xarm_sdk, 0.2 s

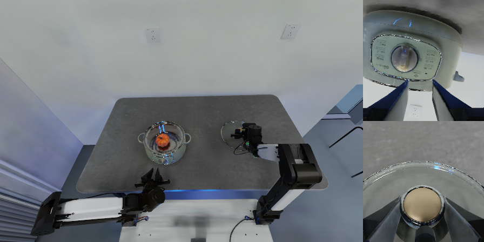R 447 -309 86, 86 -1 -51, -2 -100 0, 46. L 194 196 110, 96 -4 -29, -1 98 -20, 25. Camera -124 41 838, 66 2 -75, -1 -100 -3
right.set_servo_cartesian([447.1, -309.0, 85.7, -179.6, -59.1, -1.4])
right.set_gripper_position(445)
left.set_servo_cartesian([193.6, 195.8, 109.9, -145.1, 69.6, -146.0])
left.set_gripper_position(247)

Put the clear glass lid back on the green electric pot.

right.set_servo_cartesian([452.3, -281.2, 164.6, -179.3, -63.7, 1.8])
right.set_gripper_position(0)
left.set_servo_cartesian([198.5, 218.9, 112.8, -132.6, 61.5, -134.6])
left.set_gripper_position(254)
